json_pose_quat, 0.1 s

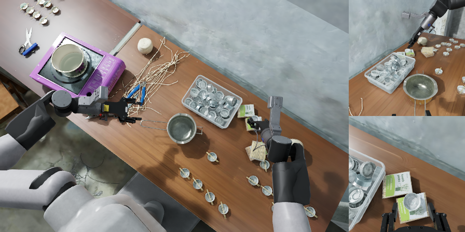R 625 -59 82, 46 33 -82, 58 -81 0, 56. L 298 309 177, 64 -63 -44, -71 -71 -1, 55. Camera 202 28 1034, 20 19 -96, 68 -73 0
{"right": {"position": [0.625, -0.059, 0.082], "rotation": [0.092, -0.909, -0.290, -0.284], "gripper": 0.056}, "left": {"position": [0.298, 0.309, 0.177], "rotation": [0.200, 0.784, -0.326, 0.489], "gripper": 0.055}}

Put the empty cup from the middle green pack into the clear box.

{"right": {"position": [0.630, -0.056, 0.075], "rotation": [0.092, -0.909, -0.291, -0.285], "gripper": 0.055}, "left": {"rotation": [0.200, 0.784, -0.327, 0.489], "gripper": 0.056}}
